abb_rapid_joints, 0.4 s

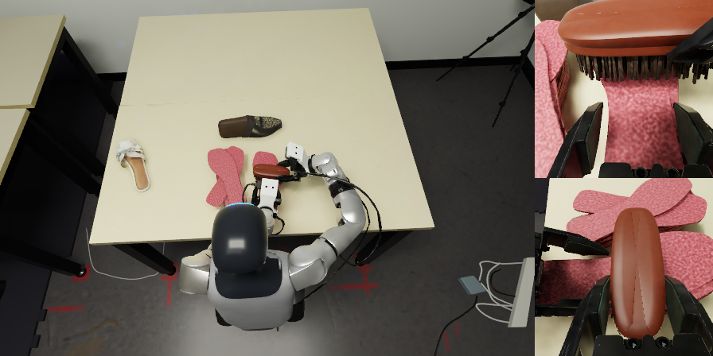R joints -71 -62 53 25 56 10 67, 339 -91 137, 15 85 -50, 98 -18 -2, 43. L joints -45 -3 -40 -18 -61 58 89, 301 -54 89, 87 -8 -49, -15 -98 -11, 59. Camera -139 -43 1031, 46 -1 -89, -5 -100 -1
T_ROB_R: MoveAbsJ [-70.9,-62.1,53.3,24.9,56.5,9.9,66.7], vmax, fine, tool0;
T_ROB_R: g_MoveTo 42.7;
T_ROB_L: MoveAbsJ [-45.1,-3.3,-40.0,-18.3,-61.4,58.4,88.7], vmax, fine, tool0;
T_ROB_L: g_MoveTo 59.3;

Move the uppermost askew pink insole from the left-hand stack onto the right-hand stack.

T_ROB_R: MoveAbsJ [-70.8,-62.0,53.4,24.6,56.5,9.9,66.3], vmax, fine, tool0;
T_ROB_R: g_MoveTo 0.0;
T_ROB_L: MoveAbsJ [-45.1,-3.7,-41.4,-18.5,-60.8,57.2,88.1], vmax, fine, tool0;
T_ROB_L: g_MoveTo 45.4;
